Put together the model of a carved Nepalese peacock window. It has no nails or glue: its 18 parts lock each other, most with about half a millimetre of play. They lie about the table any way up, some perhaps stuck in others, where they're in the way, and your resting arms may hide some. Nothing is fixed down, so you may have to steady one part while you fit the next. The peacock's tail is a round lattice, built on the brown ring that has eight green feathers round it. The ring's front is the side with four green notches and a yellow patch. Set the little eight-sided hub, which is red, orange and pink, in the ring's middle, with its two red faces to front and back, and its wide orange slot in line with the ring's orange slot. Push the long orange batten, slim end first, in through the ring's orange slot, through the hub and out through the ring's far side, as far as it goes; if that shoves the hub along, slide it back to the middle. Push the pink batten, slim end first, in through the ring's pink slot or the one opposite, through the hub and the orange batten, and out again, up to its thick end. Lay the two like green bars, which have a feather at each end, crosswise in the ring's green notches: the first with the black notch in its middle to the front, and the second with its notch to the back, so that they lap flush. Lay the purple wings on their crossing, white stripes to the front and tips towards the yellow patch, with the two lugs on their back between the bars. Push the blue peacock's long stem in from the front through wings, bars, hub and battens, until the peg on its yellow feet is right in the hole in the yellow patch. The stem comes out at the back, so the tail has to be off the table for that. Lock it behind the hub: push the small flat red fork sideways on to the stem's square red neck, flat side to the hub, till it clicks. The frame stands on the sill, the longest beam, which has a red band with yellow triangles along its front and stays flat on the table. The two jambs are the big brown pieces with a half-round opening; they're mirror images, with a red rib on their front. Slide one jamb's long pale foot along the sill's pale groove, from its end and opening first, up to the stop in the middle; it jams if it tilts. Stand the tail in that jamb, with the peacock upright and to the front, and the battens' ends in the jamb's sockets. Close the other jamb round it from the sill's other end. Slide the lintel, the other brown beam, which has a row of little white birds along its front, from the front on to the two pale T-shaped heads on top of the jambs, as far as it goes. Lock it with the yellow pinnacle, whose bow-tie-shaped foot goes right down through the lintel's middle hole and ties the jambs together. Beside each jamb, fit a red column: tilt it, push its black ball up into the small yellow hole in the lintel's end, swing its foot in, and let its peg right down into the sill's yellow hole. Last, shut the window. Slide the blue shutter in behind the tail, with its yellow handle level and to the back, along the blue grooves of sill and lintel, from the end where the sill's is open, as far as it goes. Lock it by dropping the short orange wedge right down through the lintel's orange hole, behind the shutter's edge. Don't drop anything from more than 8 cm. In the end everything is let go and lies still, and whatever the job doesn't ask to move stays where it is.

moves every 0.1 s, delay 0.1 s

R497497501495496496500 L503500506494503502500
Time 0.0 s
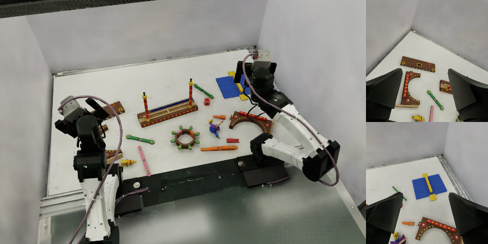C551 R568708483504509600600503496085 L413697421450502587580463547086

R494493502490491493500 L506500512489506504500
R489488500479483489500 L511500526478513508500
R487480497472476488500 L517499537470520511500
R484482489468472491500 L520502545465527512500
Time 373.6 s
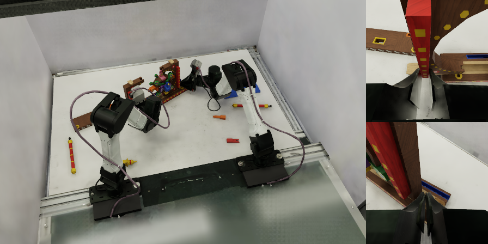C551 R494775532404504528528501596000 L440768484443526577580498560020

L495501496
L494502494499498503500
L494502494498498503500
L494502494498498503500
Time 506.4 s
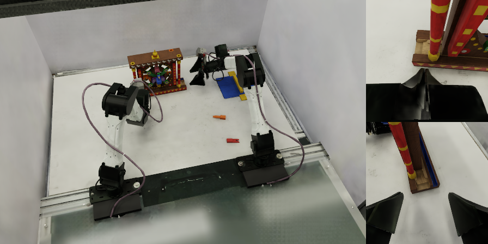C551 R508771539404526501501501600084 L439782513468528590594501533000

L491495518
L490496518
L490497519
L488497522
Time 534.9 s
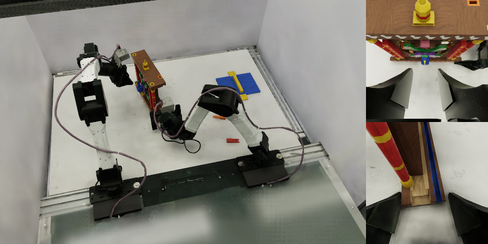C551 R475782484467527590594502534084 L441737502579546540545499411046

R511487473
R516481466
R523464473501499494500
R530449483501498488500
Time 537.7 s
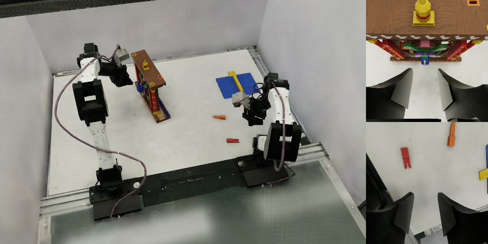C551 R569758456449584518508483598044 L441737502579546540545499411046

R469523499497493519500
R472520497497495516500
R474518493495495514500
R475517491495496512500
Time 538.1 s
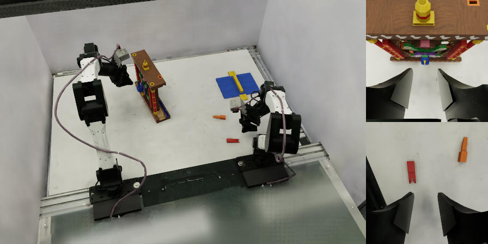C551 R563768456438578511503489599044 L441737502579546540545499411046

R476516488493497511500
R478515487492498510500
R479514486492499510500
R479514486491499509500
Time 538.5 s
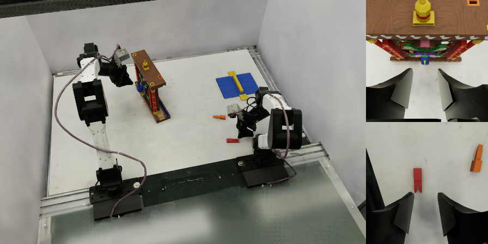C551 R559774453435576504499494600044 L441737502579546540545499411046

R480513489493500509500
R480511493494501508500
R484506496496502508500
R486501497496502507500
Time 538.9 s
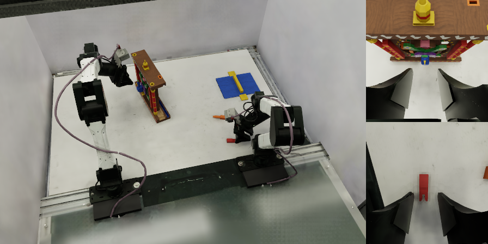C551 R556780450434575500497497600044 L441737502579546540545499411046

R488497497496502507500
R489496495496501507500
R489496494495501507500
R489496493495501507500
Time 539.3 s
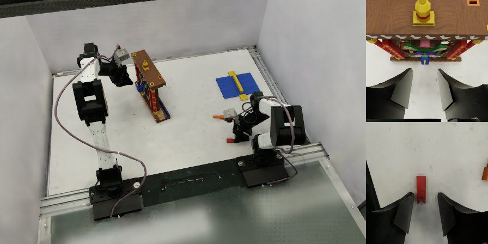C551 R556780451433575501498496600044 L441737502579546540545499411046

R490497493495501506500
R493498494496500504500
R496499497498500503500
R498499499
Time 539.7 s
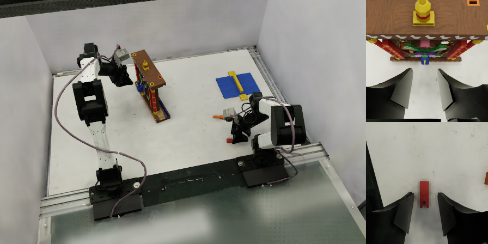C551 R553780450429571499499500600044 L441737502579546540545499411046

hold
hold
hold
hold
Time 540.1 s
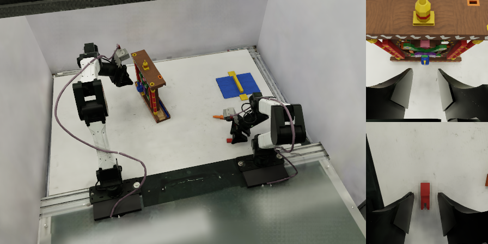C551 R553780449429570498499501600044 L441737502579546540545499411046

R500504500
R499506499
R498509499
R497508501
R497508503
R497508504
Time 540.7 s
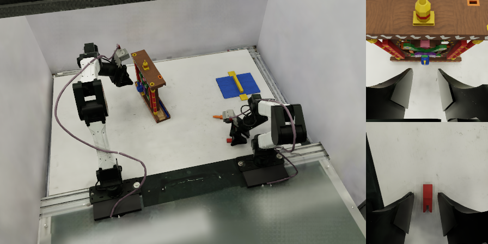C551 R552782448429570498498501600044 L441737502579546540545499411046

R497506504
R499504504
R500502504
R501502504
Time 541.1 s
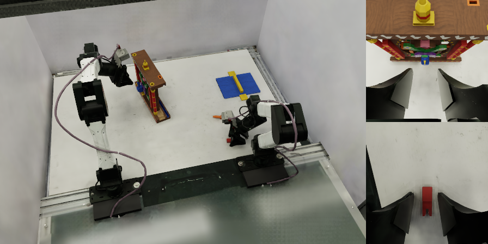C551 R551783449428570498498501600044 L441737502579546540545499411046

R501502502
R501501502
hold
hold
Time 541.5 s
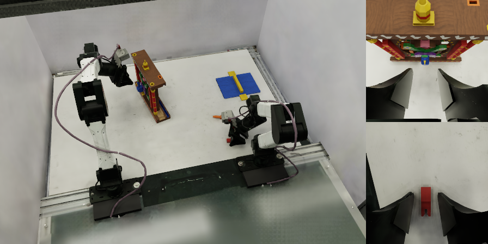C551 R551783449428570498499501600044 L441737502579546540545499411046

R501501501500500498460
R501501501500500498460
R501501501500500498468
R502501501500500498483
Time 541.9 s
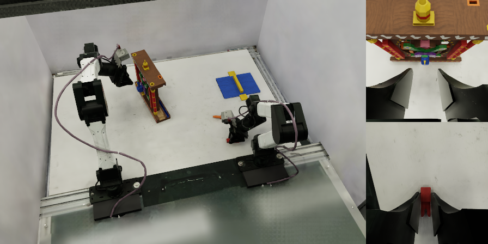C551 R551783449428570498498501600017 L441737502579546540545499411046

R502501501500500498483
R502501501500500499483
R502501501
R502501501
R502500501
R502500502
R502500501
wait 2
R501490501 L491497495501499500500
R500480501 L483493490503498499500
R496464514497506501490 L489509494503499500500
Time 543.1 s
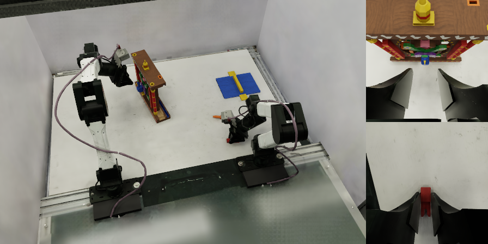C551 R552783449430572498498502600017 L441737502579546540545500411046

R490451528496511503490 L496526500
R480447547492518506490 L511538508501502500500
R473450558488524507490 L520543516501504500500
R465458564484527510490 L522537519501504500500
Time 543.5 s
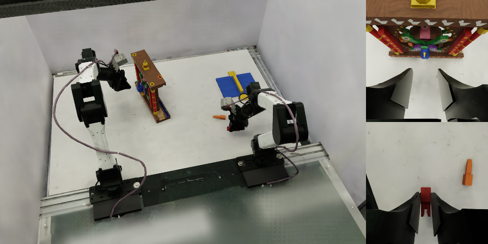C551 R550771460430572505508501600017 L439743501579546542546501411046

R461462572485529512490 L520538516
R455463577487530515490 L510530510
R451462581489530517490 L502521506
R445465581489529519490 L499515505
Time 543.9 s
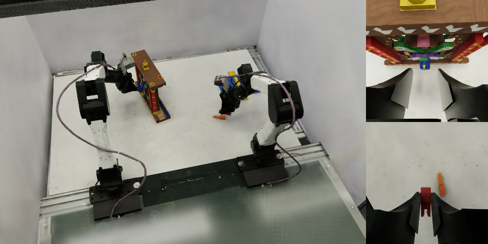C551 R541763479429569511532519593017 L445749504580545539543502410046

R442466580489528521490 L499515503
R437468578488527523490 L499515501497498500500
R434467577488525525490 L500516501497498500500
R430468575487524527490 L500515500497498500500
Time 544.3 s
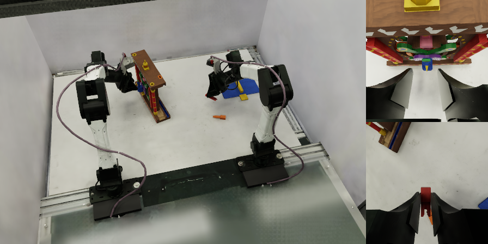C551 R526760501425563521552536577017 L445750505580544540543503410046

R427468573487523529490 L499511501
R423469568486521532490 L500506501
R420469563485520534490
R416469557483518538490
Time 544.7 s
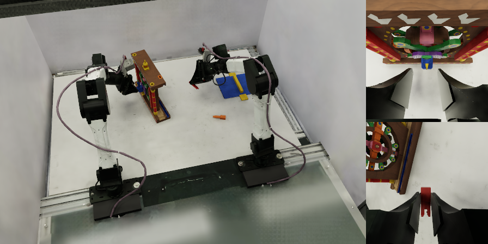C551 R507760521420552529558559556017 L445753505580545540545501411046

R414468552481516541490
R412469541478513544490
R413469532476510546490
R419469514475506546490
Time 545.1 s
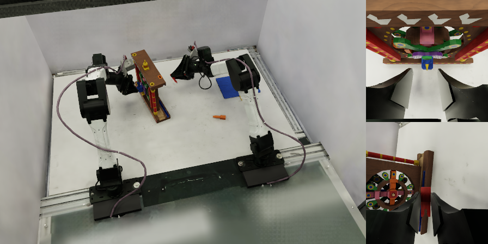C551 R480765536412532535541588525017 L445753505580545540545501411046

R426467500476503545490
R444462484482500538490
R459457476489499531490 L500498499
R475452475497499523490
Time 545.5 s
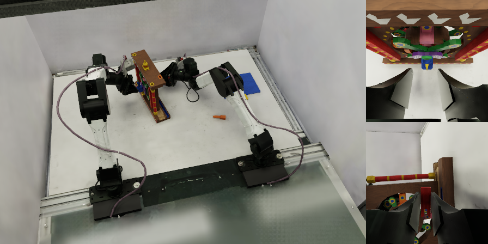C551 R463769534407516533517599500017 L445753505580545540545501411046

R485454477503499517490 L500498500
R494466483503499512490 L500498500
R497466489505499510490 L500498500
R497460494507499510490 L500498500
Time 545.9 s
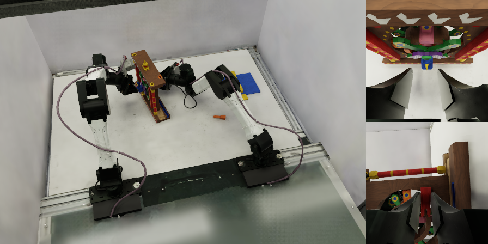C551 R458767529406509533507600493017 L445753505580545540545501411046

R498461494507499509490 L500498500
R498464494507498508490 L500498500
R498465493506498507490
R497465494506498507490
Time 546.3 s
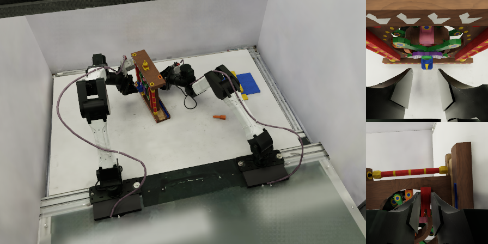C551 R458766529406507534505600494017 L445753505580545540545501411046

R497467494506498506490
R497474496505498505490
R499487497503498502490
R500501498
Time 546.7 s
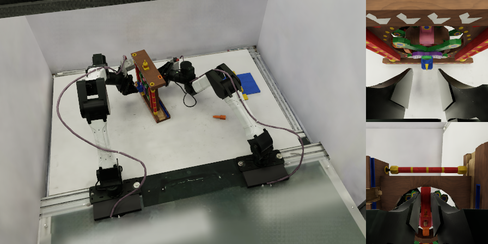C551 R457756528406499533499600500017 L445753505580545540545501411046

R501509499
R501510500
R501510501
R501510501 L500498500
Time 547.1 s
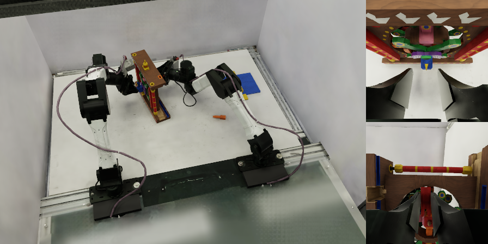C551 R457755528405498533498600501017 L445754505580546540545500411046

R501510501 L500498500
R500509501 L499498501
R500508501 L500498501
R500508501 L500498501
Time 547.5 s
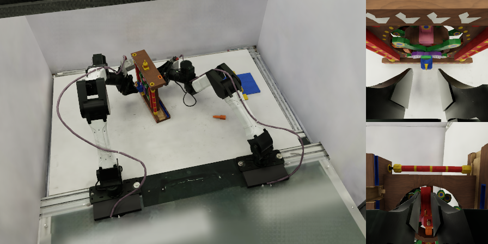C551 R457756527405499532499600500017 L445754505580546540545500411046

R500506501 L500498501
R500505500 L500498501
R500505500 L500498501
R500504500 L500498501
